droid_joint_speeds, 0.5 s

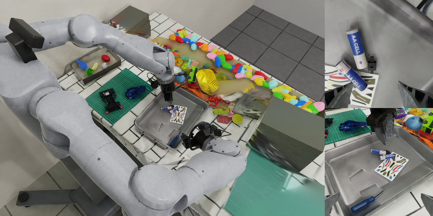R joints -14 0 -17 -83 58 -15 59, 357 -353 188, 34 72 -60, 91 -43 -1, 78. L joints 7 -107 46 -38 57 -48 2, 488 -133 61, 11 -15 -98, 76 65 -1, 45. Camera -79 -604 1050, 41 39 -82, 69 -73 0

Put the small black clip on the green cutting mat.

[0.00, 0.00, 0.00, 0.00, 0.00, 0.00, 0.00, 0.00, 0.36, -0.26, 0.22, 0.71, 0.29, -0.08, 0.46, 0.77]
